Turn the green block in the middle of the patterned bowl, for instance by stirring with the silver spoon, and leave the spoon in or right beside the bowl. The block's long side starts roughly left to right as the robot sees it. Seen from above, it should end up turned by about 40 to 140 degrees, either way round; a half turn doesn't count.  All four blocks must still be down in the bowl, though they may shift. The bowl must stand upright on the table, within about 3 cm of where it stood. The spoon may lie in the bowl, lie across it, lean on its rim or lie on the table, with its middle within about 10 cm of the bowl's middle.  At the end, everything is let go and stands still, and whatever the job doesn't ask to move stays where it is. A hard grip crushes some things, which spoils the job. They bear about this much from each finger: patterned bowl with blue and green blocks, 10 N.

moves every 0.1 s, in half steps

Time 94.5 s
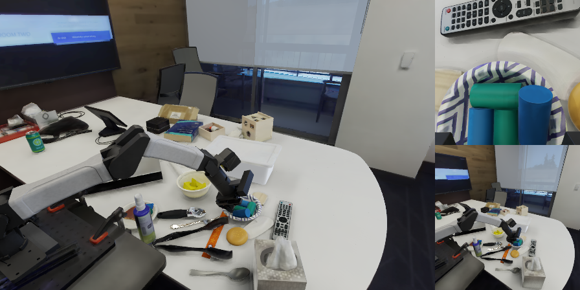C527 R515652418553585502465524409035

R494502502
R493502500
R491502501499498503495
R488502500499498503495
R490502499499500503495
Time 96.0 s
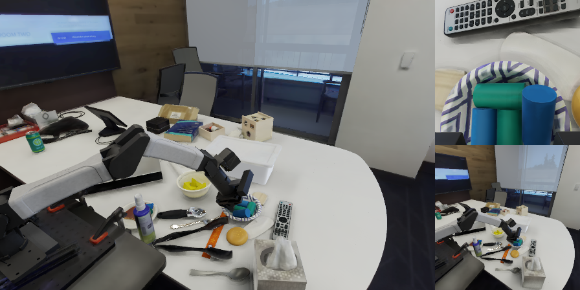C527 R515652419554584504466526410026

R487504494
R490502495
R491502497
R491502497
R491502497
R491502497
R491502497
R492502495495496503500
R492500495494490502500
R496498493488478500500
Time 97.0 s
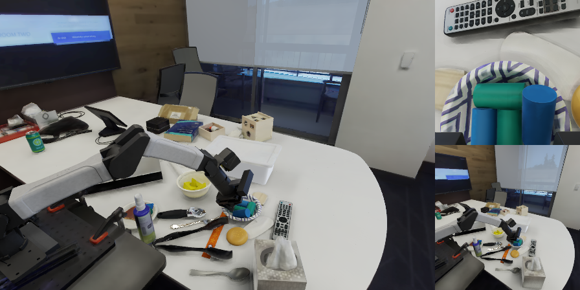C527 R515652419554584504467525409026

R496498491482466502500
R499498487479458501500
R504496488478452500500
R508496490482450497500
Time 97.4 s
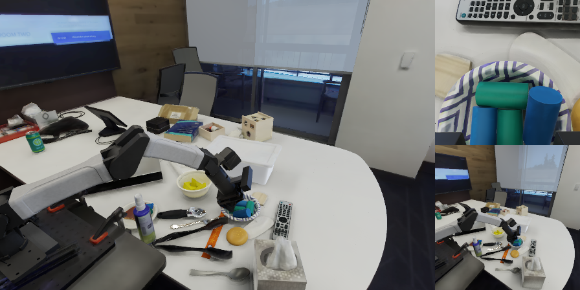C527 R514652417552585506485516402026

R509498487481450496500
R510498486482450495500
R512498485481450493500
R513498482481450493500
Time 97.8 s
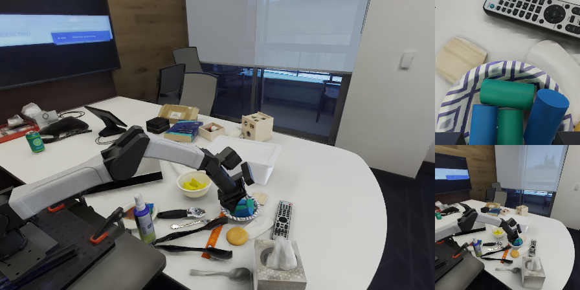C527 R514652417552585511510507401026

R513498482480450491500
R511498481479450492500
R510498479479450492500
R511498476477450493500
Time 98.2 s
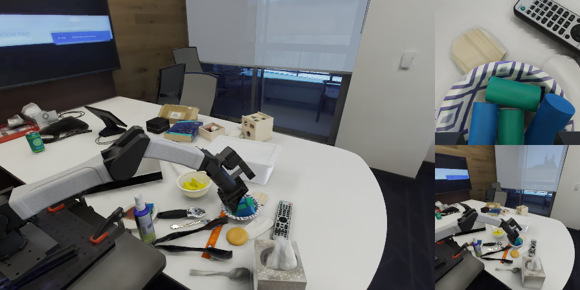C527 R515652416552584516534497406026

R514498477479452492500
R515498476479452492500
R517498475479452492500
R519498474477452491500
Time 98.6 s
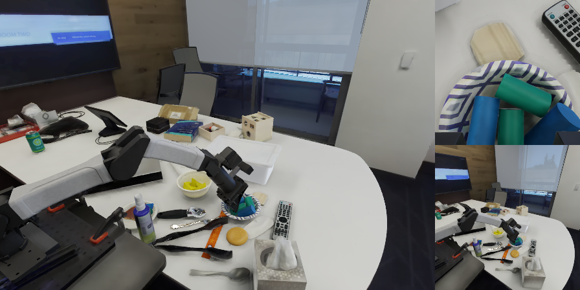C527 R515652416549584521556488418026

R522498474479454490500
R522498474479454490500
R523498476481454489500
R524498478481452489500
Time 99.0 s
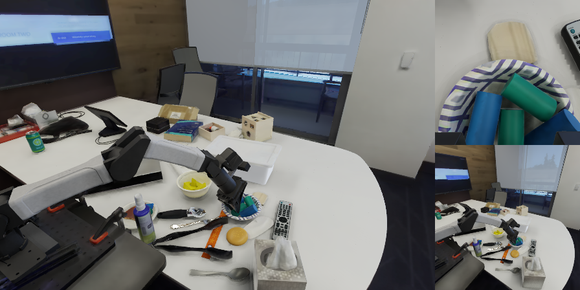C527 R517652414547585525573478435026

R523498480481452489500
R522498483482452487500
R523496488482452487500
R521498489485452488500
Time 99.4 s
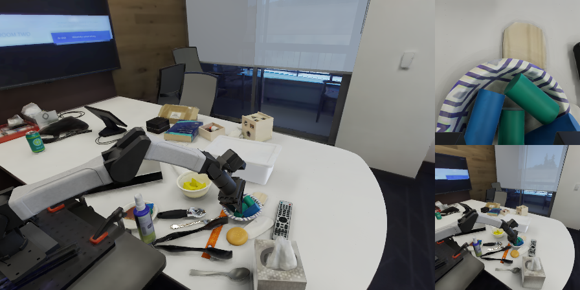C527 R519652412545585528585469457026

R522496493485450488500
R520496494487452487500
R519496497487452487500
R514496500491462489500
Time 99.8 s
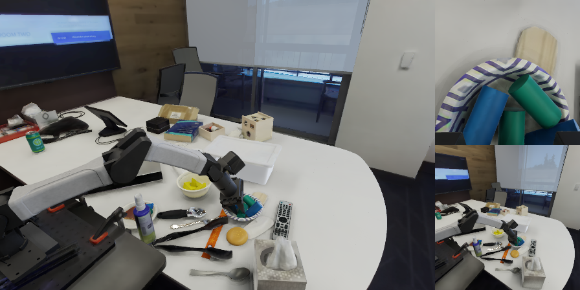C527 R521652411543585531590462479026

R513496501495470492500
R508496505500480496500
R506496506501488497500
R505496504502494499500
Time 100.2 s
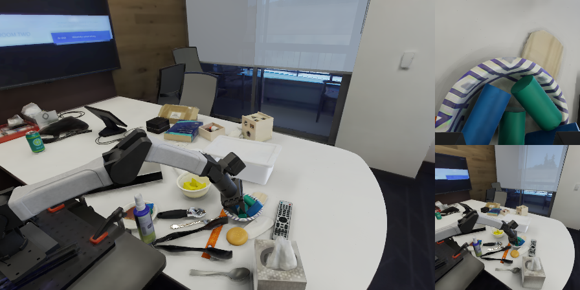C527 R522652411542585532591459489026

R505496504
R503494505
R503494505
R503496505
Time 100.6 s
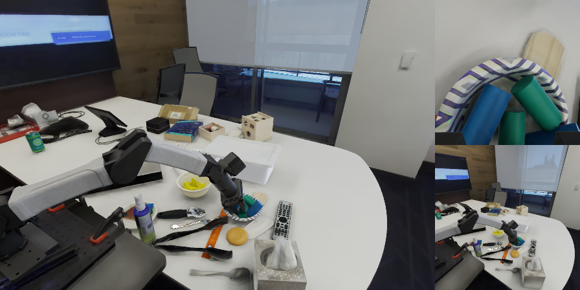C527 R522653411542585532591459490026

R503496505
R503494505
R503494505
R503496505
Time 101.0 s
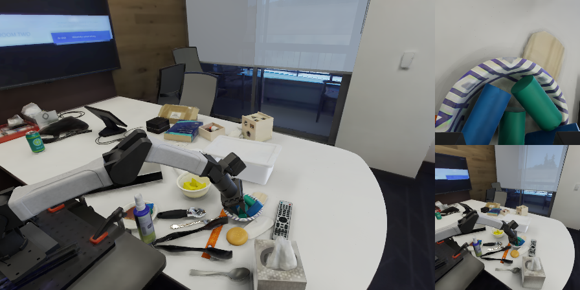C527 R522653411541585533591459490026

R503496505
R502496503
R502496503
R502496503
R502492503502500499514
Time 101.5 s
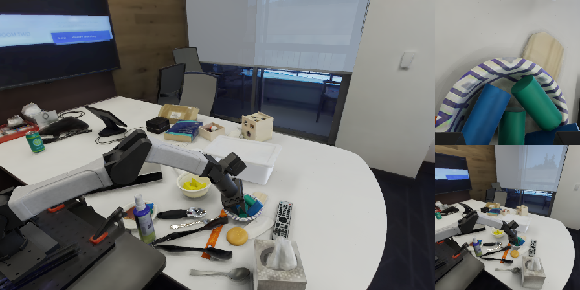C527 R522653411541585533591459490029

R504490502503500498508
R505484504
R507478500500502496495
R509470499500502496500
